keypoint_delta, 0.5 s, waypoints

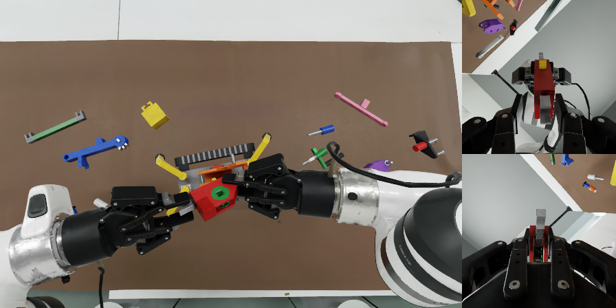R 1 412 -6, -98 19 10, 7 71 -70, 25. L -73 387 -43, 94 19 27, -6 -70 71, 39. Camera 748, 0 99 11, 100 0 0

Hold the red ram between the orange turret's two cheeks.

R500500500502517483499482518 L513503514501498501501503493
